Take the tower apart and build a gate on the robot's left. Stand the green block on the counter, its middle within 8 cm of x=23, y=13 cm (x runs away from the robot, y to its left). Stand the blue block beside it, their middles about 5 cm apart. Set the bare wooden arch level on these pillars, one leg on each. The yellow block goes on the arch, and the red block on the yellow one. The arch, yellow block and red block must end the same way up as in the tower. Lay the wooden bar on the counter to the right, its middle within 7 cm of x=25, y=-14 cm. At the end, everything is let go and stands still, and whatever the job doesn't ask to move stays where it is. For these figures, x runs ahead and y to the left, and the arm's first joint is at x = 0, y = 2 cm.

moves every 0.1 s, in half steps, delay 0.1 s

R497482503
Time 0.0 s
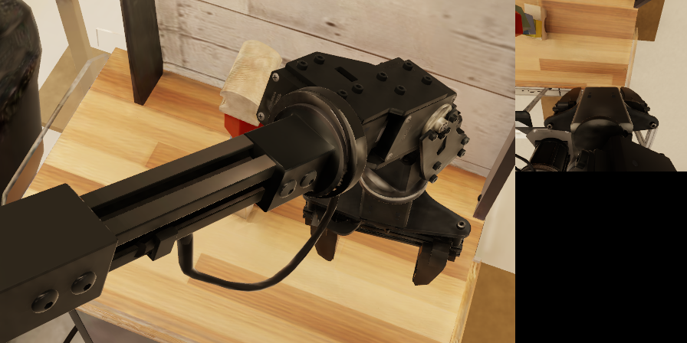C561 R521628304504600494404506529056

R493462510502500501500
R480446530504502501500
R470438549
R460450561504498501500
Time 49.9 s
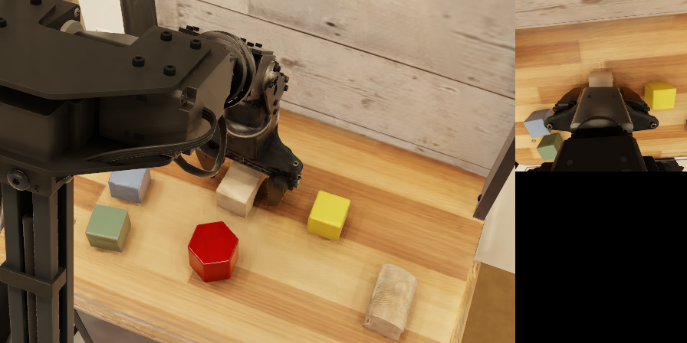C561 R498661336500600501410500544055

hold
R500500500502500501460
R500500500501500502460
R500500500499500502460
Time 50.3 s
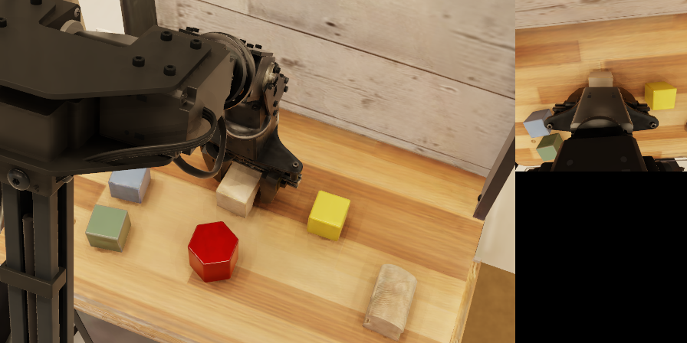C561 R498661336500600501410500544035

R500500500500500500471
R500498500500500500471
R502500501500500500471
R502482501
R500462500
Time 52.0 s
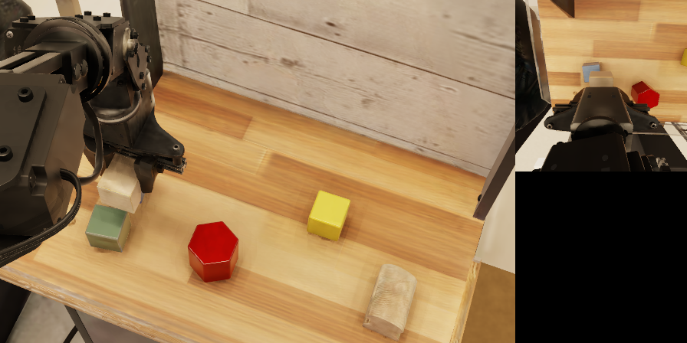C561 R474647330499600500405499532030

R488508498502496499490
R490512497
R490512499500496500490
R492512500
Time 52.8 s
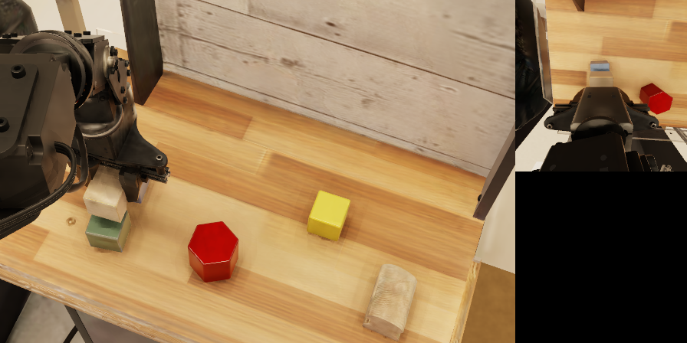C561 R471651330499600501404499529030

hold
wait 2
R496506499
R494512498
R498510499
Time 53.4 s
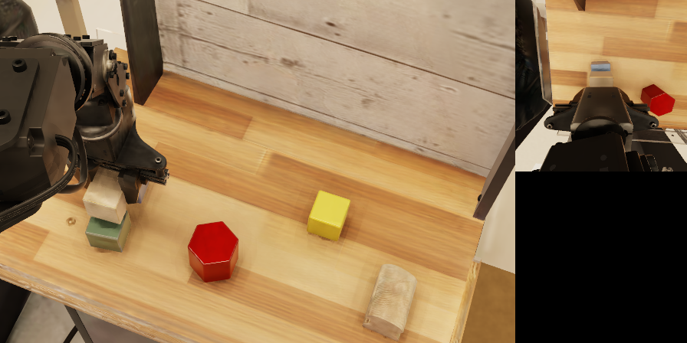C561 R470652330499600501404499528030

R498506499
R498504501
hold
hold
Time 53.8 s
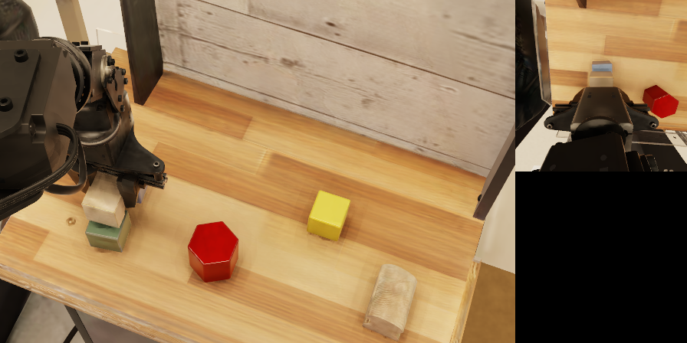C561 R470653330499600501404499527030

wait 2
R500500500500502500527
R500500500500502500527
R500500500500500500522
R500500500500500500505
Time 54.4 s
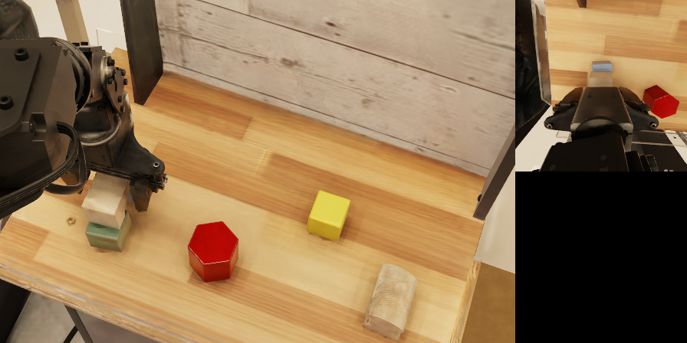C561 R470653330499600501404499527055

hold
hold
R502480501
R502460501
R508432502
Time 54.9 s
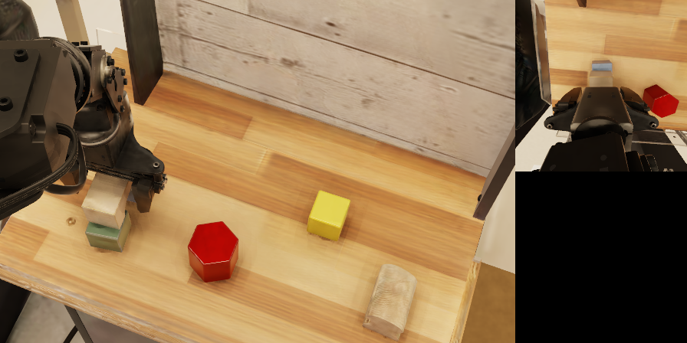C561 R470652329499600500404499527055

R513410504502502499500
R533414508506504500500
R554426508506504500500
R572462503502506499500
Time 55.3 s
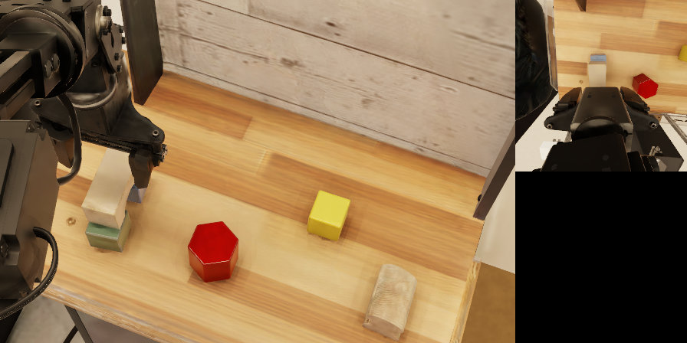C561 R474637328498600498404499528055

R577488503
R574498498
R573508499
R573522499500504500500
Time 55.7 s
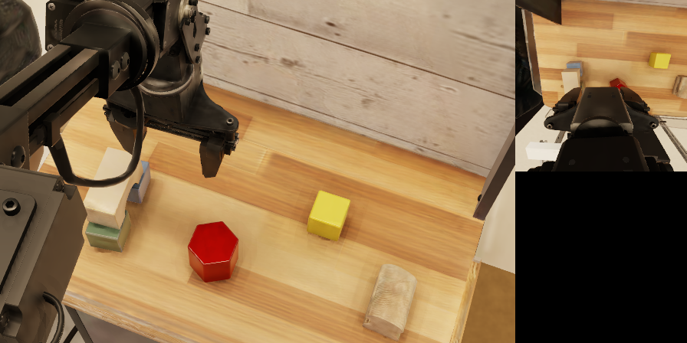C561 R486636328499600500404499529055

R574530498
R573532499500506500500
R571532499500506500500
R569530500
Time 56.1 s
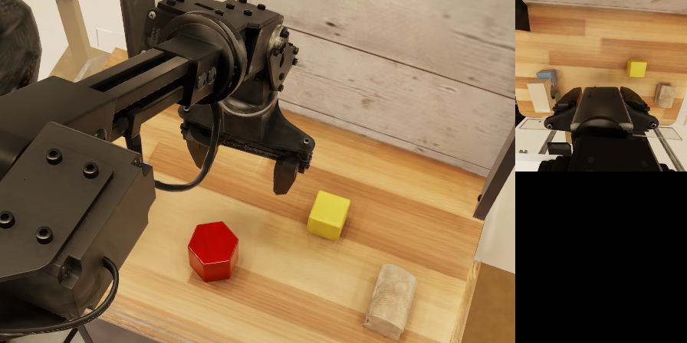C561 R500642328499600500405499530055

R544518499
R536518498
R537520501501502498500
R537520501
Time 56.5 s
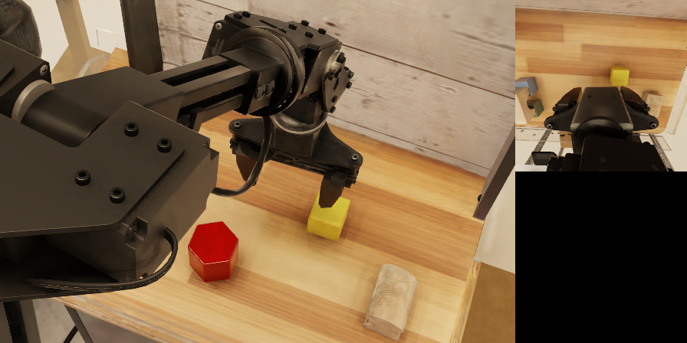C561 R508646327499600500405499531055

R529514501
R525512501
R521512500500502500500
R519512500
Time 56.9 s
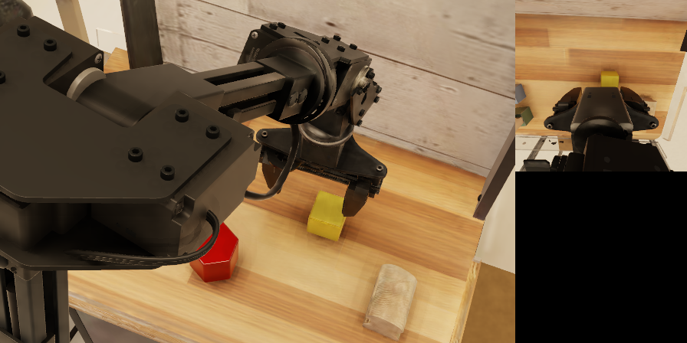C561 R513650327499600499406499533055

R518510501
R514506502
R510508501
R510510501
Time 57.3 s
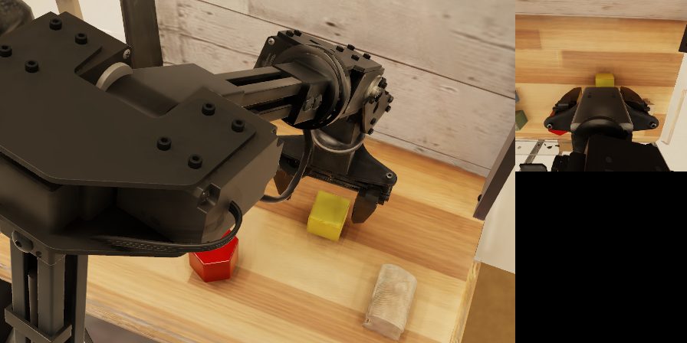C561 R515652327499600499406499534055

R510510501
R508506500
R508500502
R506498502
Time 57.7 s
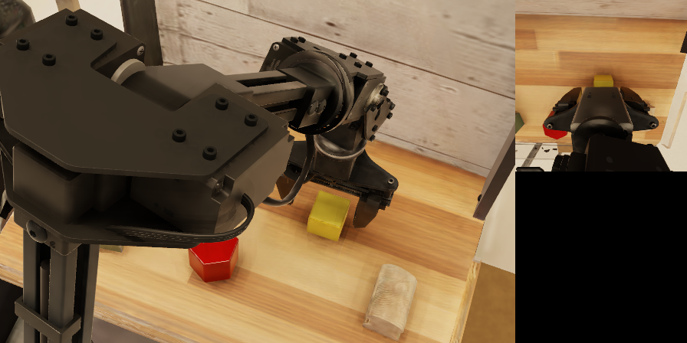C561 R515654327499600499406499534055

R506498502
R506498502
R506498502
R506498502
R504498501
hold
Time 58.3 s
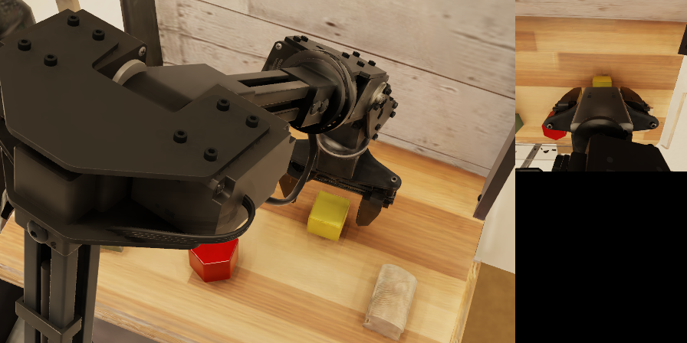C561 R516653327499600499406500534056

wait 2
R499512498
R497524495
R496526493
R496522493
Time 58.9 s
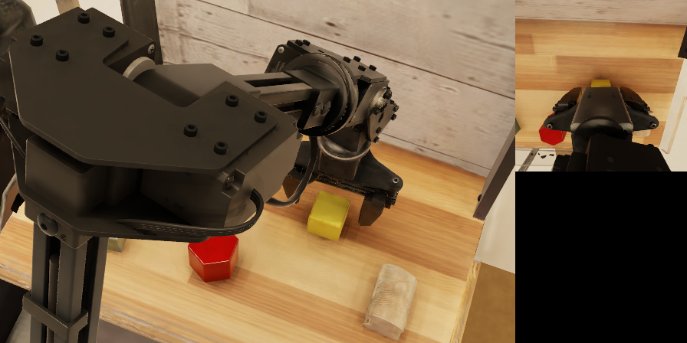C561 R517656328501600501406500533056

R497514495
R496516493
R494518492
R494518492
